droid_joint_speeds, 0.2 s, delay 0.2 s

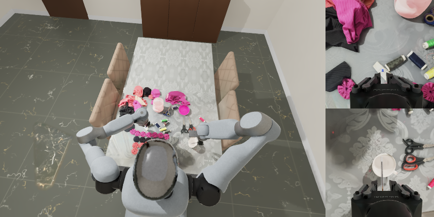R joints -113 -61 43 123 64 -29 -11, 378 -263 120, 19 -6 -98, 98 4 19, 29. L joints 16 -47 39 -98 -136 35 -78, 493 154 40, 22 -1 -97, 1 -100 1, 14. Camera -128 -18 1318, 54 3 -84, 10 -99 3

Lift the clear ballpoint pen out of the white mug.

[0.01, 0.00, 0.00, 0.00, 0.00, 0.01, -0.01, 0.72, 0.00, 0.01, 0.00, -0.01, 0.00, 0.00, 0.00, 0.87]
